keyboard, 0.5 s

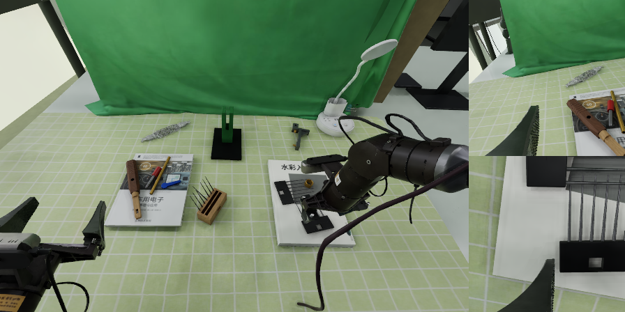R 227 448 233, -3 100 6, 98 1 21, 86. L -275 333 173, -7 8 99, 98 18 5, 100. Camera 515, 3 74 67, 100 -4 0

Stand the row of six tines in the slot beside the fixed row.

R> f20 w1 k1 x1
